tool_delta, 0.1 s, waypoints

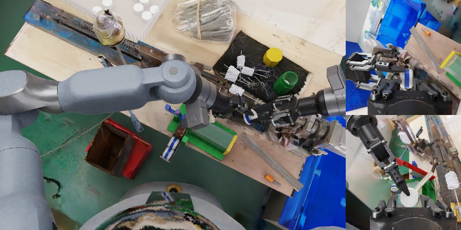R 235 808 220, -80 60 -1, 36 49 80, 46. L 215 809 222, 72 69 -6, -70 71 -12, 27. Camera 1044, 0 96 27, 100 0 0

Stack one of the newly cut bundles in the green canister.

R501500499499500499483 L500500499499500501489
